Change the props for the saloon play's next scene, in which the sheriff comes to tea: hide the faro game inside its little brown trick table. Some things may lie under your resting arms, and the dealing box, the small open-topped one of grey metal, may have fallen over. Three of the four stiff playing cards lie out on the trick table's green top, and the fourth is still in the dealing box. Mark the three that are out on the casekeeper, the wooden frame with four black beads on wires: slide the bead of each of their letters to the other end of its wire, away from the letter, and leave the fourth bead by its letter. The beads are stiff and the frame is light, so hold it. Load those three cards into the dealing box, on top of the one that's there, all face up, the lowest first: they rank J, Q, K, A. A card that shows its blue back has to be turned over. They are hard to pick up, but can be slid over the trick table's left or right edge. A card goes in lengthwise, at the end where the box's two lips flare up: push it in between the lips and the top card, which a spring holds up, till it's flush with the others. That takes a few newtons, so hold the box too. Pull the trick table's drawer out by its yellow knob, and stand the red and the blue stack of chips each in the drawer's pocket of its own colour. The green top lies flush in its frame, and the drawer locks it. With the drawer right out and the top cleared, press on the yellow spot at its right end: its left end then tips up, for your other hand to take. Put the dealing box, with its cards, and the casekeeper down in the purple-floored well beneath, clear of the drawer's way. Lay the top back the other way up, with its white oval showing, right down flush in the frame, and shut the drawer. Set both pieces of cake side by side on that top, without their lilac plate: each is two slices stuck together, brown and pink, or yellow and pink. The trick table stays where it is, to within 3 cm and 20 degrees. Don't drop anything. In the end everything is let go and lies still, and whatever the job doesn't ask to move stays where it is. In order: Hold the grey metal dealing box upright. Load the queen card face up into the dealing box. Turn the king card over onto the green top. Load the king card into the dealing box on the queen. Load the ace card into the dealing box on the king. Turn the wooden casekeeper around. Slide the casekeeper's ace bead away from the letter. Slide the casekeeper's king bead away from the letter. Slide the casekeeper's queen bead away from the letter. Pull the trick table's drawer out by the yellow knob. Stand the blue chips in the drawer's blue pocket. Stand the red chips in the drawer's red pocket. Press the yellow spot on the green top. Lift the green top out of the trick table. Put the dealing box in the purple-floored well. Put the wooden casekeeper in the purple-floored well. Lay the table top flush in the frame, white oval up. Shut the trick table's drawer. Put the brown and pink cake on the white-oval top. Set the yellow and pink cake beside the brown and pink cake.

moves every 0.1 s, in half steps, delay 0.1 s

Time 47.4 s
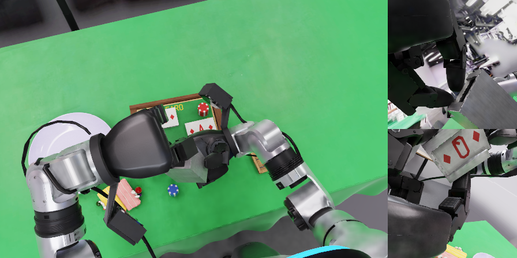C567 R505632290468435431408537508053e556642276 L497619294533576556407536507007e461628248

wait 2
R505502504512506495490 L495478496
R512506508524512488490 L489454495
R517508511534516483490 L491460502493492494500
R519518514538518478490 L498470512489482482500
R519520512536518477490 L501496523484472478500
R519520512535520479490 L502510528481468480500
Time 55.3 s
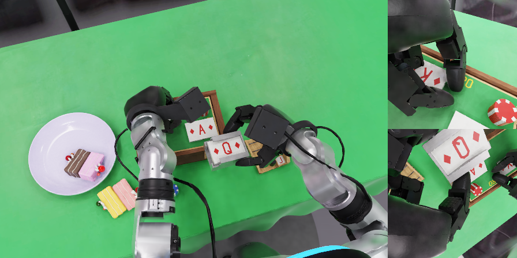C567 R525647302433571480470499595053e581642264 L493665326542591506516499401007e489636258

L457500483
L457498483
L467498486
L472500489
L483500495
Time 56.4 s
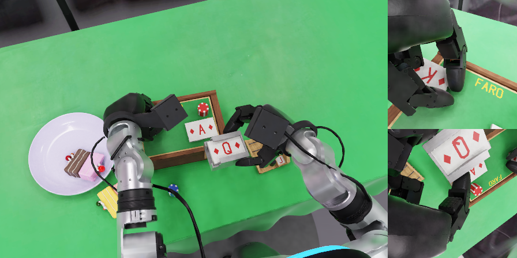C567 R525647302433571480470499595053e581642264 L484665322543590505516498401007e484639254

L501464504
L483464501507498490507
L461466499511496478507
L451472496514496467517
L456480495513498464517
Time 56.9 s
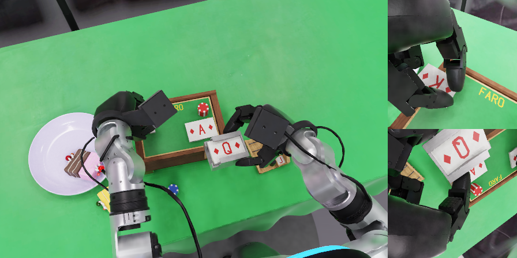C567 R525647302433571480470499595053e581642264 L480660321550586507518498402010e482638254

L470488497509498471514
L475494499507498477527
L477494499508498481525
L477494501509500484520
L484492504510500488514
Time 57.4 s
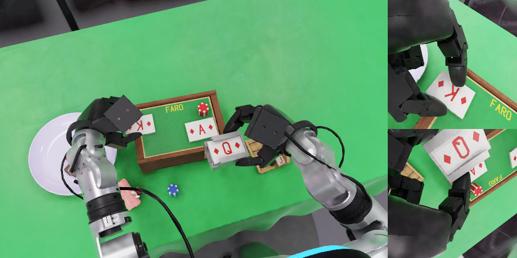C567 R525647302433571480470499595053e581642264 L473660319565575511520497402030e477638252

L486492504507498490527
L486492504507498490525
L482494503507498490519
L482496503507498490513
L486494504507498492510
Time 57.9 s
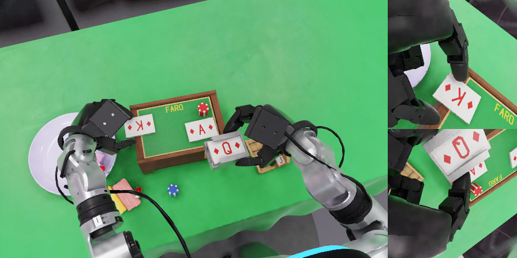C567 R525647302433571480470499595053e581642264 L470662318571569513520498402050e475636252

L492490506506498495508
L496488507507498498506
L495486509506498500506
L496486507506498500505
L496488507504498499505
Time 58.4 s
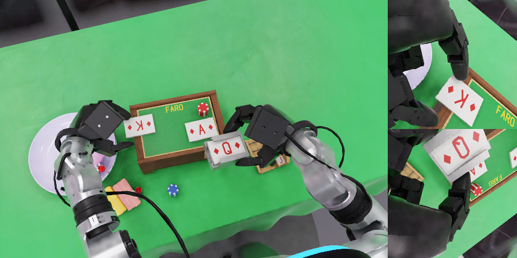C567 R525647302433571480470499595053e581642264 L469662318573567514521498402054e474636253

L496490505504500501505
L497494503502500501505
L498498501502500501505
L500500500500500500505
L500500500500500500505
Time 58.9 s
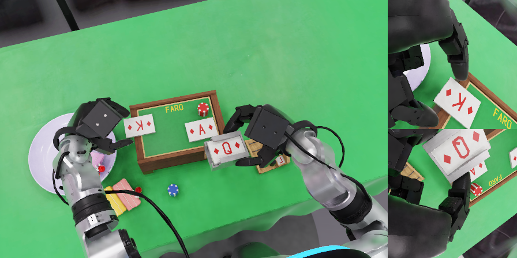C567 R525647302433571480470499595053e581642264 L468661319573567516521500402054e474636253

L515490505497500510491
L531482509495498517491
L538478511491498529480
L543482511490498533482
L541496510490498533476
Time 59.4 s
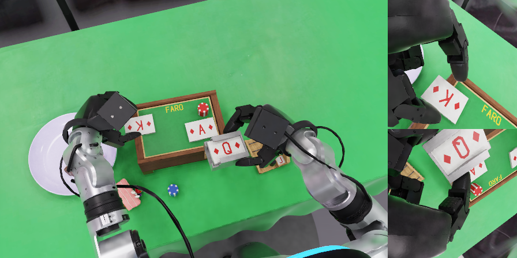C567 R525647302433571480470499595053e581642264 L474657321566573515522501402043e477637253

L537506509491498531483
L531512507490498526490
L519508506494498519500
L515508507497498516491
L515508507498498514491
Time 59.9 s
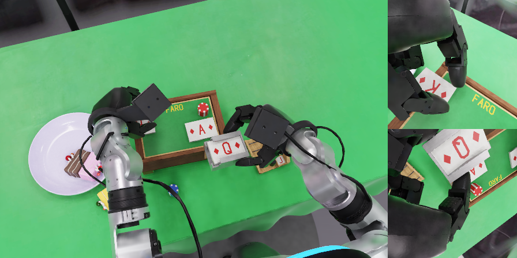C567 R525647302433571480470499595053e581642264 L481657323553584511522499402022e482638255

L515510507498498514494
L515510505496500513500
L513512504496500513500
L513510504496500513500
L512510502497498511500
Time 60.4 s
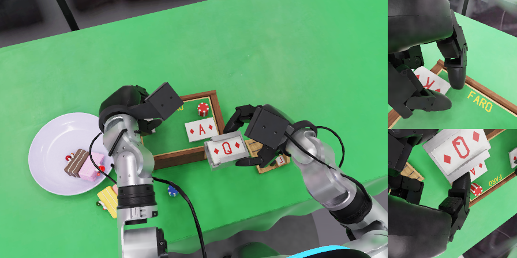C567 R525647302433571480470499595053e581642264 L484659324547588510523499403016e484637256

L506506500498498508500
hold
hold
hold
L500512500
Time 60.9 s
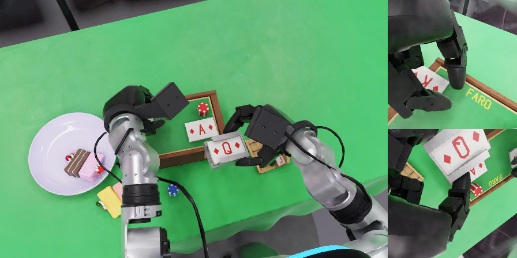C567 R525647302433571480470499595053e581642264 L485659324545589509523499403016e485637256

L502520501
L502526501
L502524499498502501500
L502518499
L502516499
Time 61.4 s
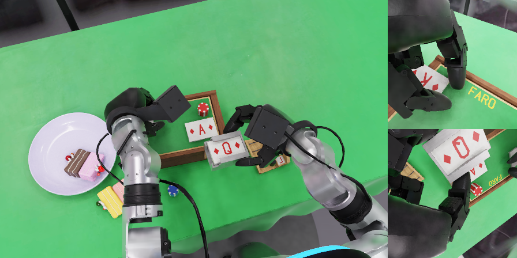C567 R525647302433571480470499595053e581642264 L485663325542590509523499403016e486637256

L502518499
L504518499
L504514499
L505510497
L506510495
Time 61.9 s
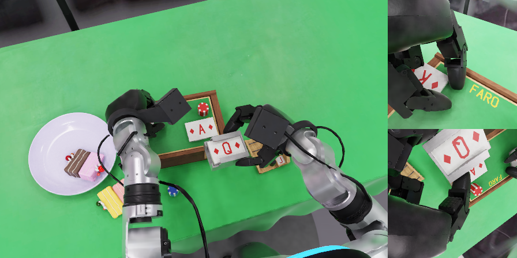C567 R525647302433571480470499595053e581642264 L485665325541591510523500403015e486637256

L506510495
L506510495
L506510495
L504510495
L504508495
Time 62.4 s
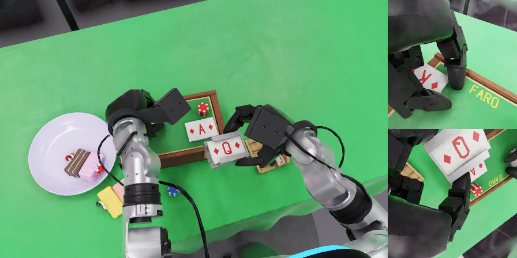C567 R525647302433571480470499595053e581642264 L485665325541590510523501403015e486637256

L502508494
L502508494
L502506494
L501506496
L501506496
L499506496
L499506498
L499506498
L501506496
L501504496
L501504496
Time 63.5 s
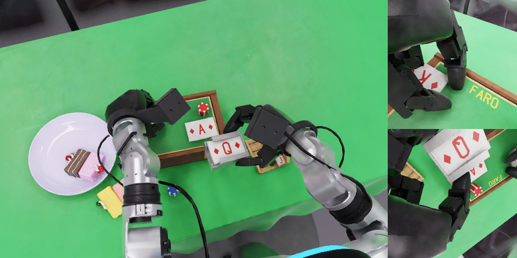C567 R525647302433571480470499595053e581642264 L485665325542590511523501403015e486637256

L499506496
L499506496
L501502496
L501498496
L492500493
L481500492
L481500492
L479500494
L480500496
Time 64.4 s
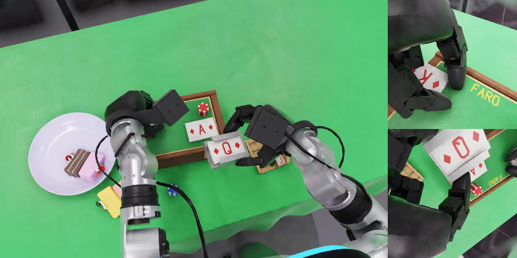C567 R525647302433571480470499595053e581642264 L485665324543590509521500402015e485638256

L482500497
L484500497
L484500497
L487494500
L491486502
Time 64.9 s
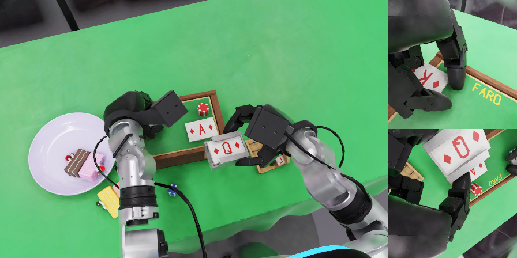C567 R525647302433571480470499595053e581642264 L484665324544590508520499402015e484638255

L493476502
L497466503
L480462503507500496500
L461458503514500489500
L451462502516502480514
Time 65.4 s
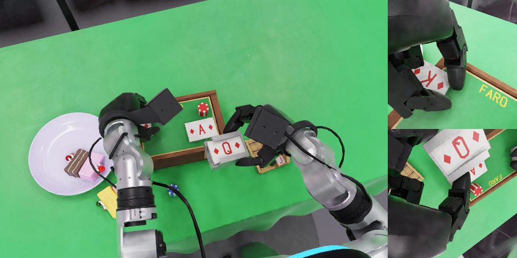C567 R525647302433571480470499595053e581642264 L481663322546589506523494403015e483638255

L457466504519504479514
L471472506515504484510
L479480506514504488525
L479484506512502489524
L479484508514502489519
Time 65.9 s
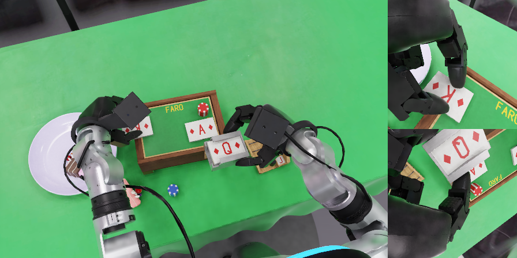C567 R525647302433571480470499595053e581642264 L473662320558581509523495403026e478637253

L486482512512502493513
L488480513514502496526
L486480512514500496524
L482484511512500495520
L483486509512500495514
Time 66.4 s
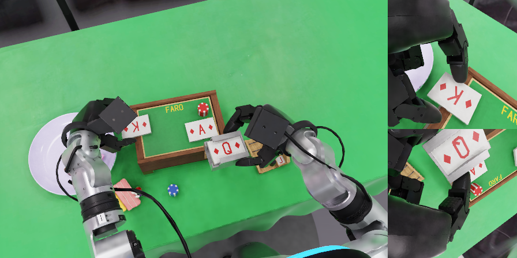C567 R525647302433571480470499595053e581642264 L470663319563577511522496402047e475636253

L488482511511500497510
L493476515513500500508
L495476515512500502506
L495474517511500503506
L495472517511500503505
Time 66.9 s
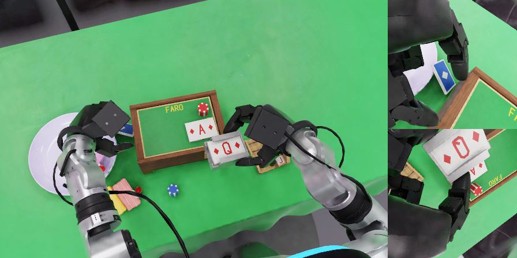C567 R525647302433571480470499595053e581642264 L468665318566575511522495402054e474635253

L495474515511500503505
L497480511508500502505
L498486508506500502505
L499492504504500501505
L499496502502500501505
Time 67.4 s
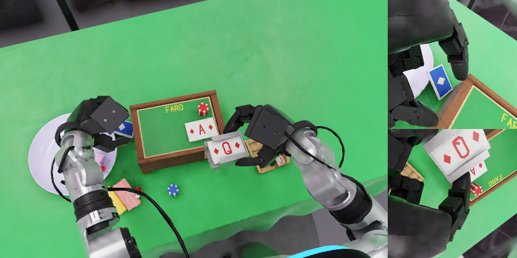C567 R525647302433571480470499595053e581642264 L467662320565575514522500402054e473635254

L500498500500500500505
L500502500498500499505
L500502500500500500505
L489514495493492508512
L479524492487486517512
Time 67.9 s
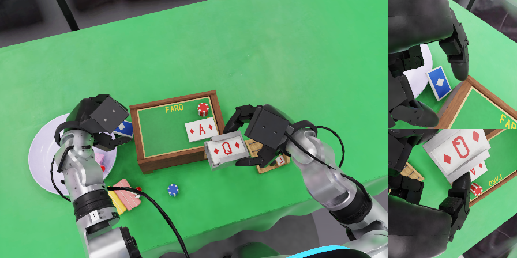C567 R525647302433571480470499595053e581642264 L467661320564575515522500402055e473635254

L471532491482482526517
L471534491479480529515
L479526492485486521512
L481524492486488519516
L481522492486490519514
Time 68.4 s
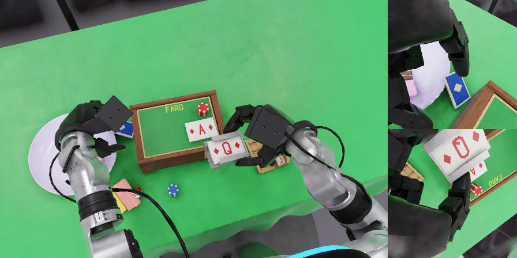C567 R525647302433571480470499595053e581642264 L462666319551585513534494406068e474635253

L481524492486488519511
L487518494490492514508
L490514497492494512514
L490514497492494512513
L489514497492494514510
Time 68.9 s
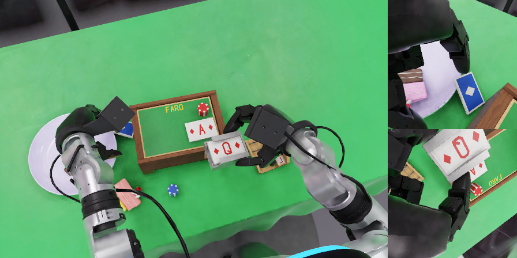C567 R525647302433571480470499595053e581642264 L459669318543590511541491409079e475635254

L487514494490494514508
L487516494490492514506
L493512496493494510505
L496508499496498507505
L498504499498500506505
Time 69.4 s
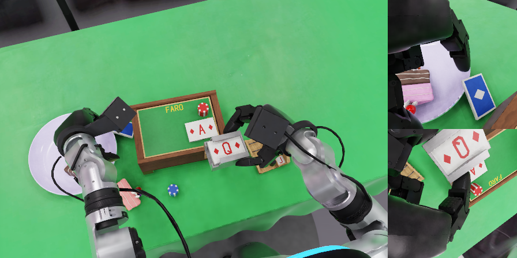C567 R525647302433571480470499595053e581642264 L457671317537593509546490412084e475635254

hold
hold
hold
hold
hold
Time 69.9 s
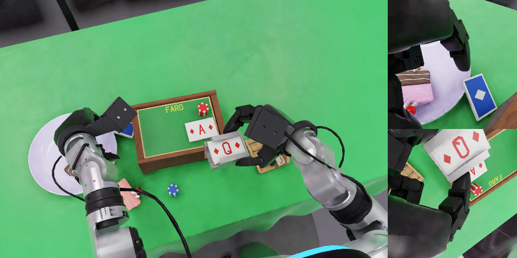C567 R525647302433571480470499595053e581642264 L457672317535593508546490412085e475635255

hold
hold
L500510500
L500518500
L501526498498502499500
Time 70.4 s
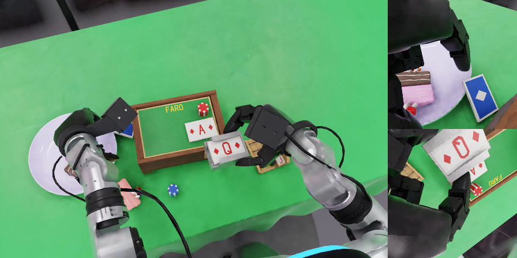C567 R525647302433571480470499595053e581642264 L457673317534594508547491412085e475635255

L504524501
L508518502
L510512501
L511504497
L510500495
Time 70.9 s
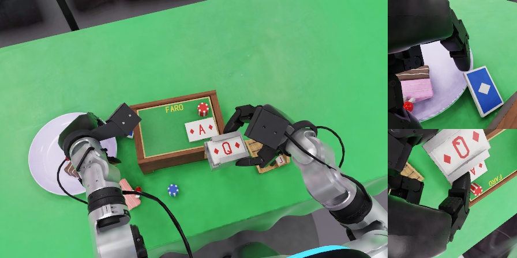C567 R525647302433571480470499595053e581642264 L457677316533594506546490412085e476635255

L509498492
L509496492
L509498490
L507498490
L507498490
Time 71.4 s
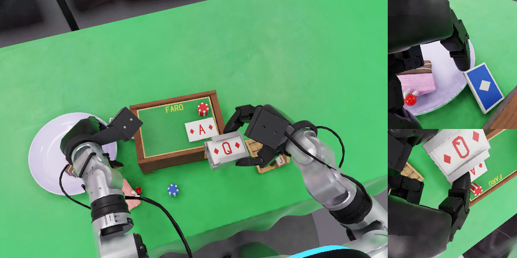C567 R525647302433571480470499595053e581642264 L459677314534594508546490412085e477638252

L509498490
L509498490
L507498490
L506498493
L503500497
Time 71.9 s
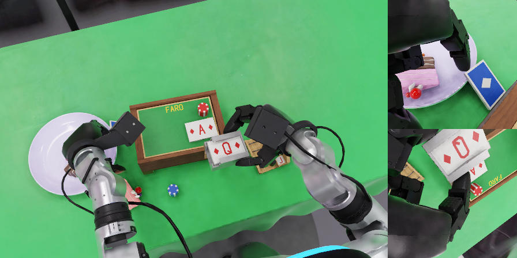C567 R525647302433571480470499595053e581642264 L460677312534594508546490412085e478640249

hold
hold
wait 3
L497492497498500501505
L492482498498500501505
L492470500499500502508
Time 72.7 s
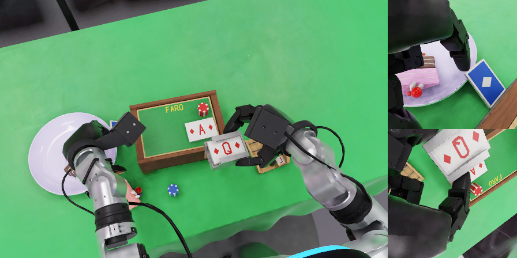C567 R525647302433571480470499595053e581642264 L460676312535594507545490412085e478641249

L493462502501500502508
L502472513502508513507
L512488524503516526506
L518502530503520532505
L521508534504524535505
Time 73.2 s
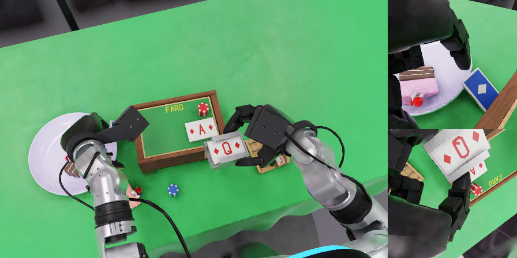C567 R525647302433571480470499595053e581642264 L461672314527596505541494409089e478640250

L514506523503516524505
L509508519503514520500
L511508520503512518500
L513508520503512520500
L508506515502508515500
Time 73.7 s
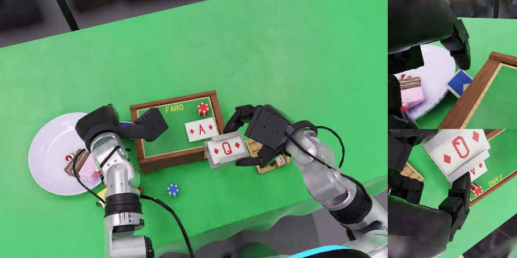C567 R525647302433571480470499595053e581642264 L465674319510599505530501405089e479638253

L503506511503506511500
L502508509502506507500
L503510509502506507500
L505510512502506507500
L503510509502504507500
